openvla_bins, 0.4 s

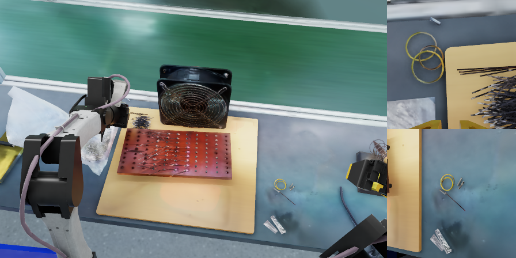R 391 117 810, -39 -2 92, 85 38 37, 94. L -224 -49 1100, 12 -9 99, 98 16 -11, 9. Camera 968, 0 -55 -84

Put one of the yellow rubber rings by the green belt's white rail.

128 128 128 128 128 128 255 123 119 140 129 129 129 5
